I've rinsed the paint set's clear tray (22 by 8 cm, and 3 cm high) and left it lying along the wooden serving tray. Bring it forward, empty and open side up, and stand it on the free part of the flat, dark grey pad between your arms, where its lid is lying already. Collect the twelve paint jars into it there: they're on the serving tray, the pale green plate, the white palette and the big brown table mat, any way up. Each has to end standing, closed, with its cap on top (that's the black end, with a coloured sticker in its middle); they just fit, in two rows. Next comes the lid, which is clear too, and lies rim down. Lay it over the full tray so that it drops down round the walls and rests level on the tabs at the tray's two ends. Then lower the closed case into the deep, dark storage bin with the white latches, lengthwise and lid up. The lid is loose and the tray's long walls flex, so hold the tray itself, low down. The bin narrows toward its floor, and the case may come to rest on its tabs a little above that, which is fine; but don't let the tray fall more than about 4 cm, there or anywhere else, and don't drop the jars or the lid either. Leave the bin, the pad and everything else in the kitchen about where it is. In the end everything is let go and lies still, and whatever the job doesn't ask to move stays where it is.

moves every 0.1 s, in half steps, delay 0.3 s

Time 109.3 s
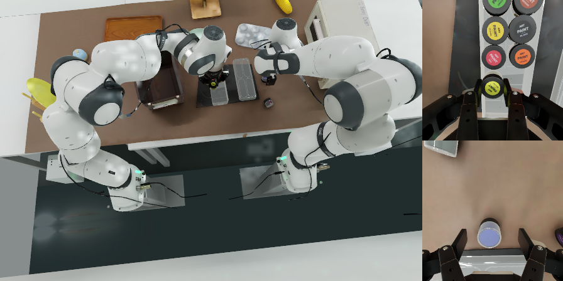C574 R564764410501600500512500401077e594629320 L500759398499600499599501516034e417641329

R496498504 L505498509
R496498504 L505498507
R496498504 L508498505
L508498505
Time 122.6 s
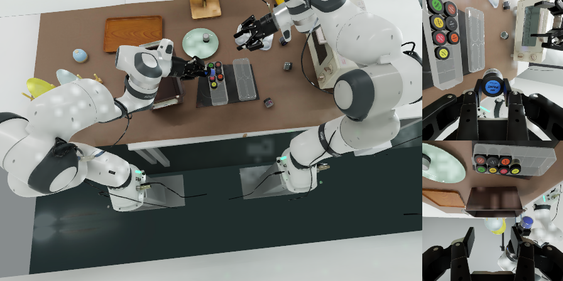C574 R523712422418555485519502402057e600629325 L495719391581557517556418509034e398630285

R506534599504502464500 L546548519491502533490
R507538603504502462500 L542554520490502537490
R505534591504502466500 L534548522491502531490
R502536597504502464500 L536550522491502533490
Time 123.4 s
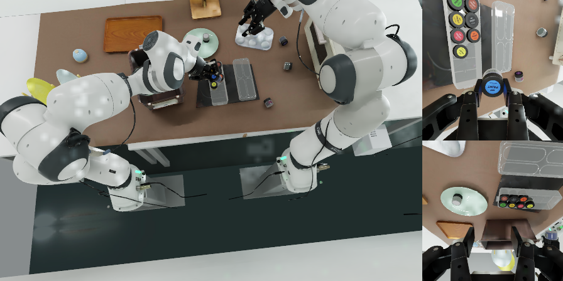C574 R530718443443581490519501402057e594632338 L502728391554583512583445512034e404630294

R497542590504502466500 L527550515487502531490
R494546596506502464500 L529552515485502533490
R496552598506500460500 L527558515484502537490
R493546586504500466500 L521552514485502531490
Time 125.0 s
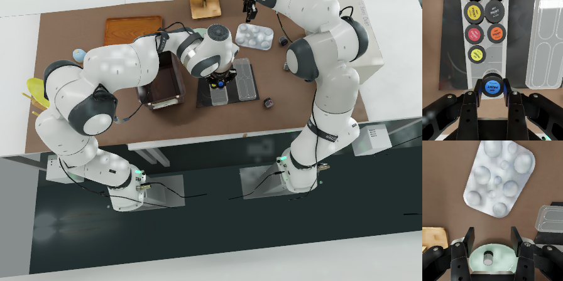C574 R538734474493600500519501402057e580647362 L508747392504600503599496514034e416638323

R486536519499502490500 L503532510493500507490
R484532516499502492500 L503528510493500505490
R484528514501502492500 L503524510493500505490
R484522514501500494500 L503522510495500506490
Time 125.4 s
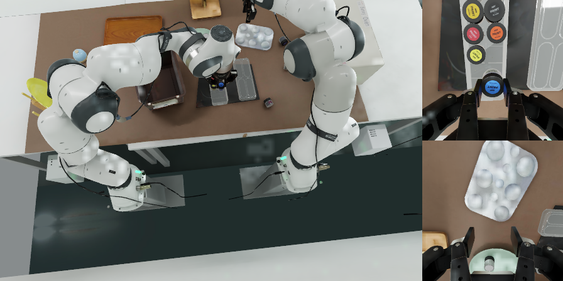C574 R539737475496600500520501402057e578648364 L509748392502600502599498514034e417639324

R484520514501502494500 L503520510495500506490
R484520514 L503520510495500506490
R484520514 L503520510496500504490
R485520512 L503518510
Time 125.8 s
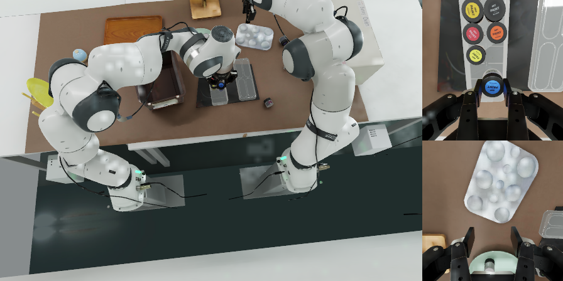C574 R539738476497600500519500402057e578649364 L509749392502600502599498514034e417639325

R489516511 L503514508
R495508508 L502508504
hold
R504494498 L500494498
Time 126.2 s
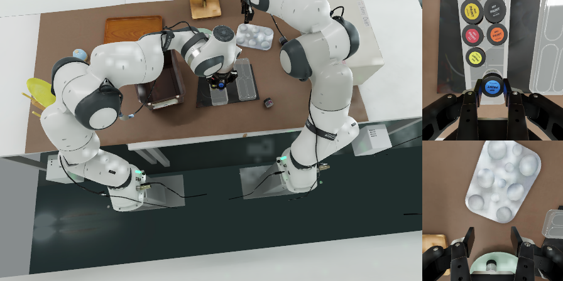C574 R537740477499600500519500402057e576650366 L509751393500600500599500514034e418640327

R505492494 L498492498
R503494492 L496494496
R503496492 L496494496
R501498492 L494496495
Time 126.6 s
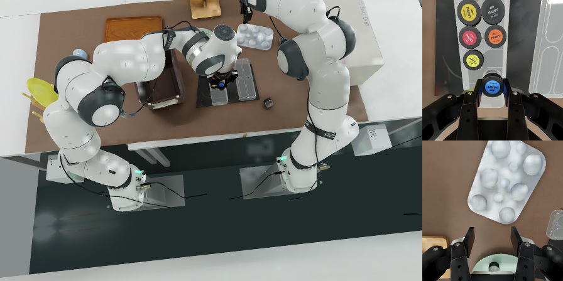C574 R536741478500600500518500402057e575652367 L509752393500600499599500514034e418641329

R501498494 L494496495
R501498494 L494496495
R501498494 L494496495
R501498494 L494498495
R501498494 L494500495
R501498494 L494502495
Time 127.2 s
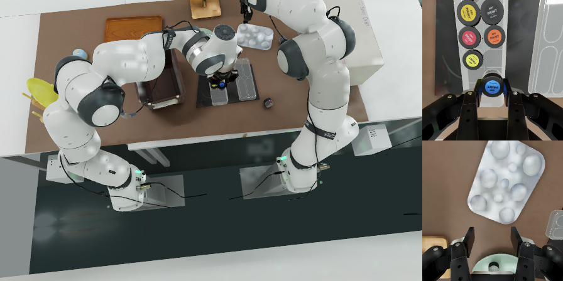C574 R537741478500600500518500402057e575652367 L510752394500600500599500514034e418641329

R501498494 L496504498
R501500494
R500500496
hold
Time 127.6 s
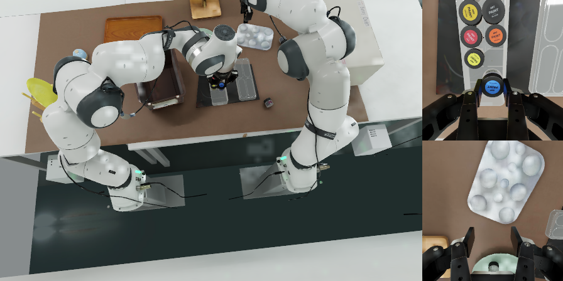C574 R537740478500600500518500402057e575652367 L509751393500600500599500514034e418641328

hold
hold
hold
hold
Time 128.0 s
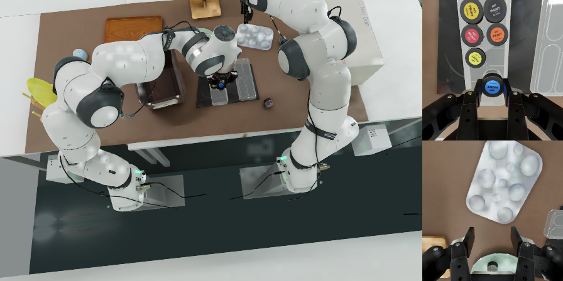C574 R537740477500600500518500402057e575651366 L509752393499600500599501514034e418641328

hold
hold
hold
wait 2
L502506498
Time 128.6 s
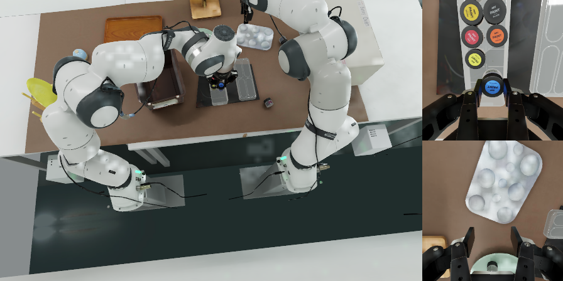C574 R537740477500600500518500402057e576651366 L509752393500600500599500515034e418641328

L502512498
L502524498
L502532498
L504536504
L507538513
L511534527
L512528535
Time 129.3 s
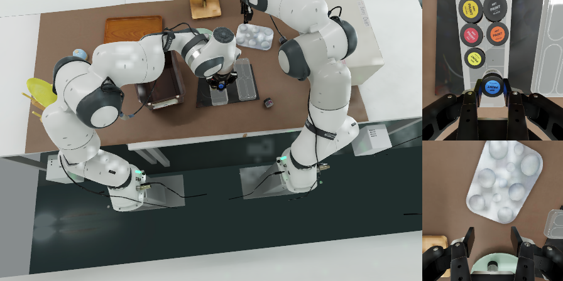C574 R537740477500600500518500402057e576651366 L509754392500600500599500514034e418641329

L515520534
L514514536
L514510536
L512508535
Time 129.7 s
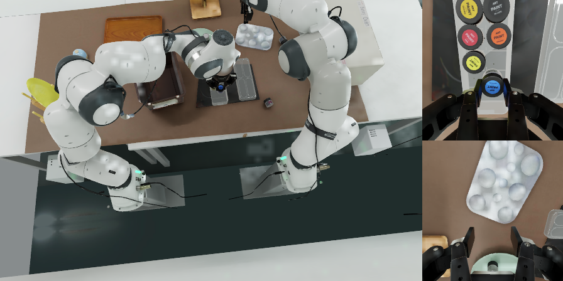C574 R537740477500600500518500402057e576651366 L508757393500600500599500514034e419642330

L511508533
L509508533
L507508533
L507508529
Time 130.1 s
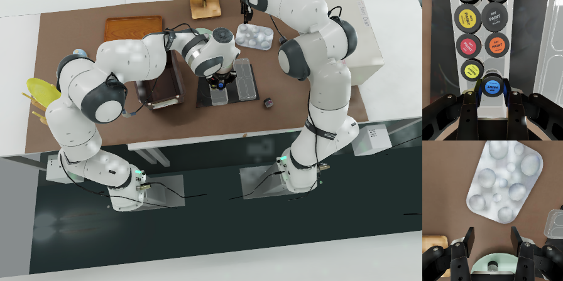C574 R537740477500600500518500402057e576651366 L509758396501600500599499515034e419643332

L508508523
L508508519
L508508517498504504490
L507508515498504504490
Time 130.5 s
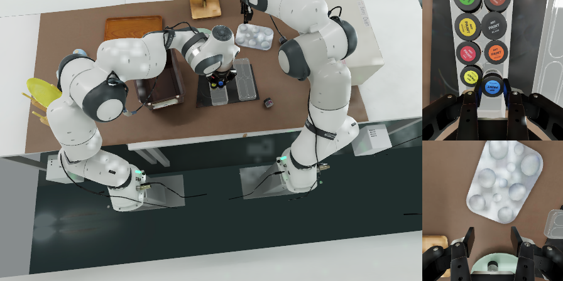C574 R537740477500600500518500402057e576651366 L509758399501600501599499516034e419644333

L507508513
L507506509
L506504503
hold
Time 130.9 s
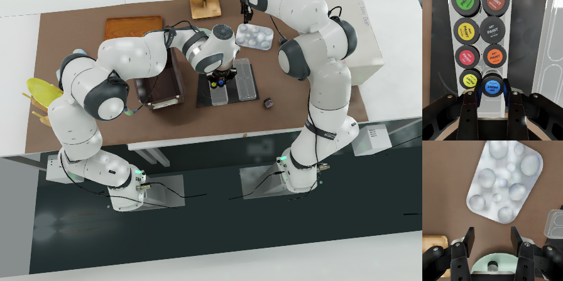C574 R537740477500600500518500402057e576651366 L509758400501600501599499515034e420645334

L500498496
L498498496
L498498496
L498498496
